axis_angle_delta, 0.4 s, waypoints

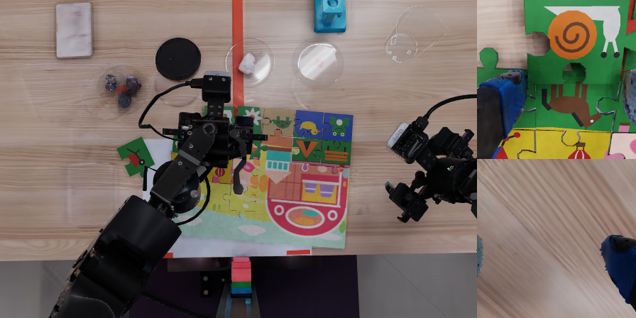R 226 -266 77, 21 23 -95, 76 -64 1, 66. L 306 37 23, 25 -2 -97, -8 -100 0, 52. Camera 160 3 848, 11 0 -99, -2 -100 0

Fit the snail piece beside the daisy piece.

right position: 0.0 0.0 0.0
left position: 0.3 -0.2 -0.2; rotation: -0.50 -0.42 -0.75 1.2; gripper: 4.8
